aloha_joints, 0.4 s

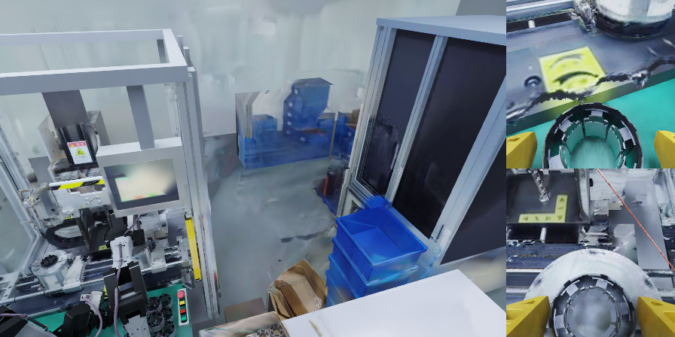R joints 10 110 97 -31 7 6, 533 -156 214, 73 1 -68, 1 -100 -1, 59. L joints -43 114 38 49 -20 -10, 368 -32 39, 85 -32 -43, -35 -94 0, 78. Camera -448 -399 1104, 81 -24 -53, -29 -96 0
[-0.749, 1.988, 0.657, 0.854, -0.347, -0.180, 0.83, 0.173, 1.925, 1.698, -0.532, 0.121, 0.113, 0.63]

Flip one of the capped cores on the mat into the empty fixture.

[-0.749, 1.988, 0.657, 0.854, -0.347, -0.180, 0.83, 0.175, 1.886, 1.559, -0.432, 0.129, 0.108, 0.20]
